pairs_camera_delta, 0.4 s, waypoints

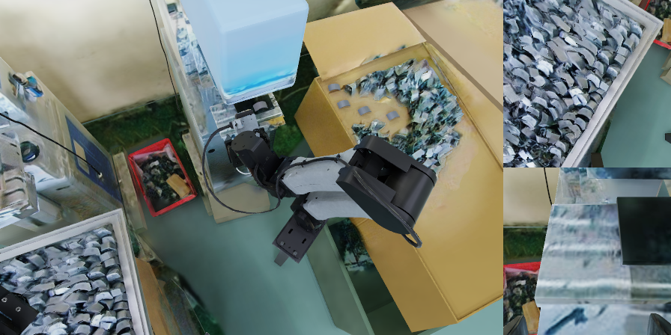R -33 -88 861, -35 -55 76, 92 -36 17, 59. L -371 230 454, -36 11 93, 60 -73 32, 98. Camera 808, 1 -39 -92

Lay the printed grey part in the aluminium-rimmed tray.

R: position x=+69 y=-67 z=+30 rotation rx=+3.9 ry=-0.6 rz=+1.8 grip=-1
